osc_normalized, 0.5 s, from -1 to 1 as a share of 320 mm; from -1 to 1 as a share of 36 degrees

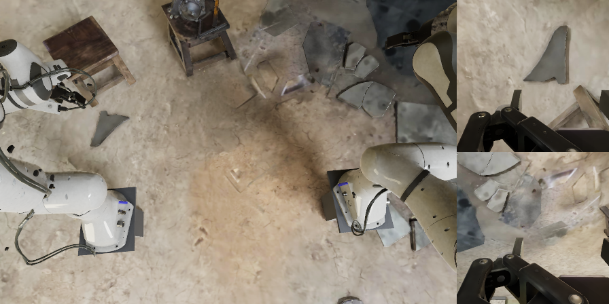R 348 -524 649, 48 1 -88, 0 100 1, 88. L 398 594 368, 3 0 -100, 28 96 1, 89. Camera -174 28 1324, 32 -2 -95, -8 -100 -1

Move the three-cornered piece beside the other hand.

[0.000, 0.000, 0.000, 0.000, 0.000, 0.000, -1.00, -0.008, 0.112, -0.415, 0.073, 0.172, -0.234, -1.00]
